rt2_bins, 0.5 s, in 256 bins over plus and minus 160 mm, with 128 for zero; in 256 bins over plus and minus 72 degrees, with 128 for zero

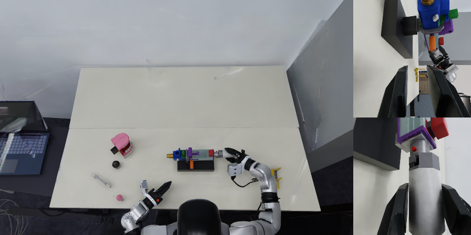R 333 -158 110, 60 67 -44, 55 6 84, 33. L 211 98 74, 68 -72 -12, -1 -17 99, 21. Camera -9 57 1138, 45 0 -89, -2 -100 -1

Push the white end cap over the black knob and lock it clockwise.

0 128 128 128 128 128 128 255 128 128 128 128 128 128 190
